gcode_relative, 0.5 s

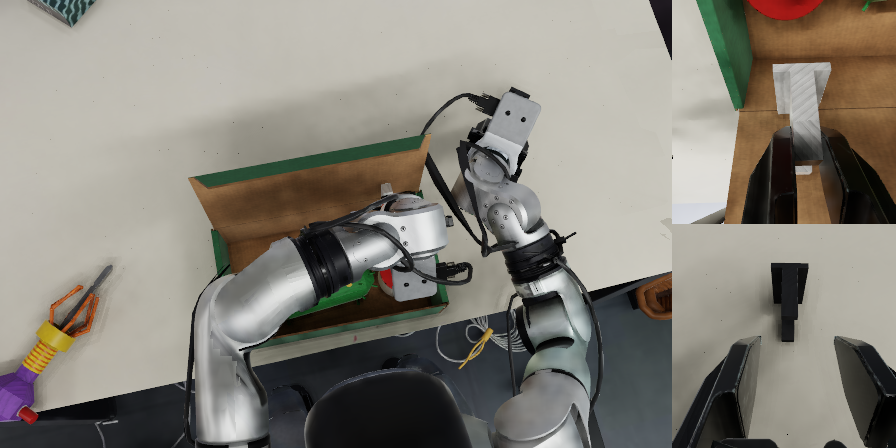R 389 -278 77, 60 -53 -60, -66 -75 1, 41. L 293 -88 136, 37 -2 -93, 4 100 0, 12. Camera 76 37 933, 27 -6 -96, -23 -97 0

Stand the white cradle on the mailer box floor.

T1 G91 G1 X0.0 Y0.0 Z0.0 A0.0 B0.0 C0.0 S40.5
T2 G91 G1 X2.3 Y-3.0 Z-28.2 A0.1 B-0.2 C0.0 S0.0
